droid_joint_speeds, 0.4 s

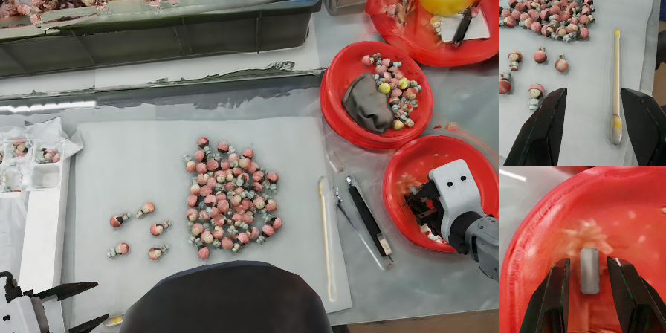R joints 21 -58 -15 -20 52 34 15, 208 -295 14, 64 14 -75, 21 -98 -1, 26. L joints 37 73 14 -3 -48 -30 -72, 129 201 73, 22 -87 -43, -97 -24 1, 40. Camera 98 -4 675, 29 -5 -95, -17 -99 0

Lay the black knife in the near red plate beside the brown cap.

[0.21, -0.09, -0.34, -0.36, 0.28, 0.22, -0.17, 0.48, 0.00, 0.00, 0.00, 0.00, 0.00, 0.00, 0.00, 0.51]
